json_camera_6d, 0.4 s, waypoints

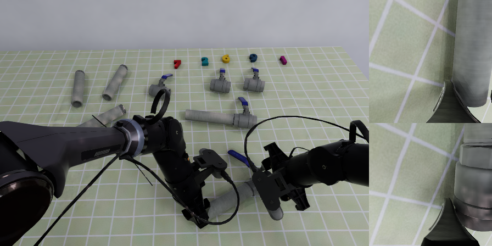R 201 133 562, -16 31 94, -41 -88 22, 43. L 30 198 512, 32 82 48, 37 36 -86, 39. Camera 551, -2 -62 -78
{"right": {"position": [0.201, 0.133, 0.562], "rotation": [-0.897, 0.348, -0.271, -0.410, -0.885, 0.221], "gripper": 0.043}, "left": {"position": [0.030, 0.198, 0.512], "rotation": [0.873, -0.452, 0.185, 0.368, 0.359, -0.858], "gripper": 0.039}}

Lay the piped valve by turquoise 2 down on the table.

{"right": {"position": [0.201, 0.132, 0.562], "rotation": [-0.897, 0.348, -0.271, -0.410, -0.885, 0.221], "gripper": 0.030}, "left": {"position": [0.032, 0.197, 0.513], "rotation": [0.871, -0.455, 0.186, 0.381, 0.386, -0.840], "gripper": 0.022}}
